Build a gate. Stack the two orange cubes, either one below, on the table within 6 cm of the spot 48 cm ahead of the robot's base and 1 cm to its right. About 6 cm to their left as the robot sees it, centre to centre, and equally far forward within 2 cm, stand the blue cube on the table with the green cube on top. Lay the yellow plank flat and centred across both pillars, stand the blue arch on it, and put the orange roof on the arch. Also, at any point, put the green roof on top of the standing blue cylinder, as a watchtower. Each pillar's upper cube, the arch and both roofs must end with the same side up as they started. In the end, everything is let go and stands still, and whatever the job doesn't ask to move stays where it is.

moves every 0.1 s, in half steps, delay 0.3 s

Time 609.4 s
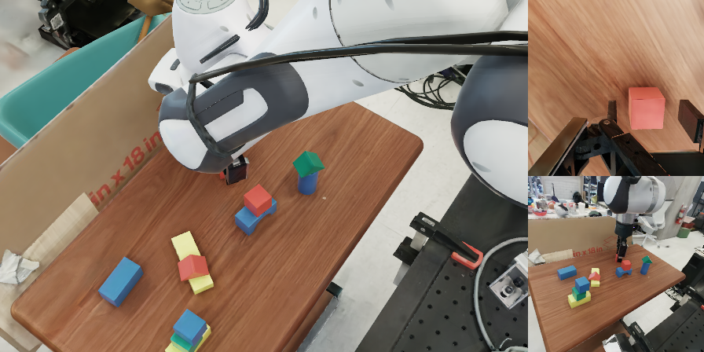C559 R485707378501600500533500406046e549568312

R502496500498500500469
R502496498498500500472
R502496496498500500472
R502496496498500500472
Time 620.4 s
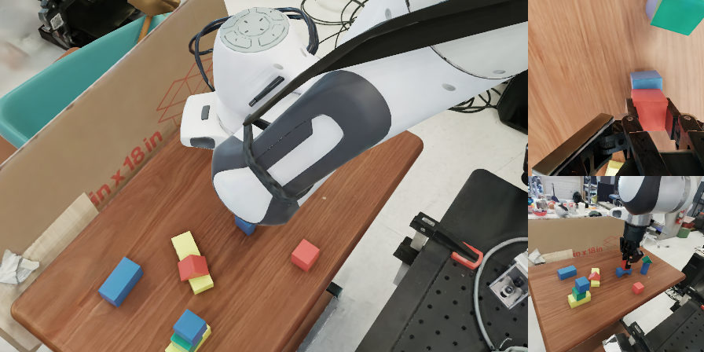C559 R497700358500600500565500424029e559551305

R504500496
R513472487498500498490
R523444479496498496490
R547430453496490496490
R565420430498480496490
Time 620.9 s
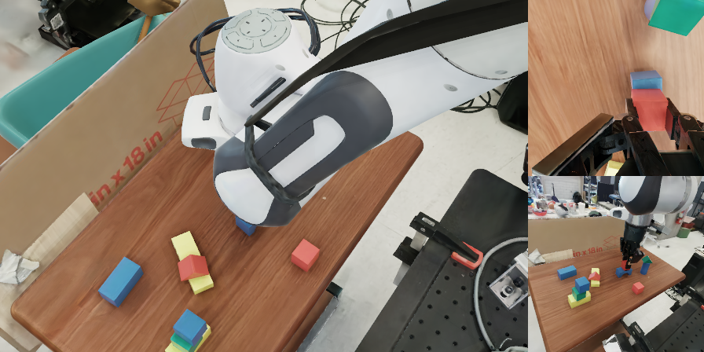C559 R498699357500600500564500424029e560549304

R580436411500472498490
R586456403502466500490
R569482424504468502490
R552502447506474502490
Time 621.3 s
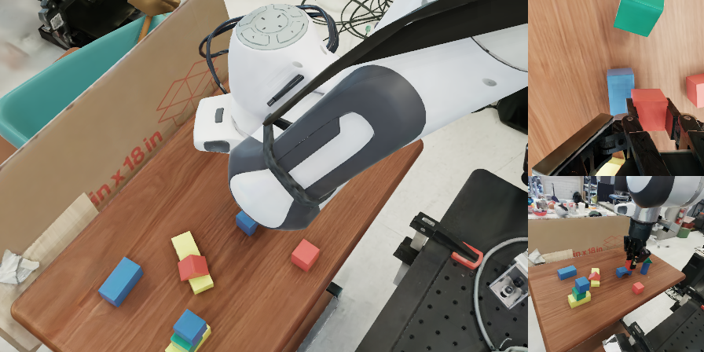C559 R505693350502600498568497427029e565544301

R526504476506482502490
R508498497506488502490
R495492508504490502490
R489486511504492502490
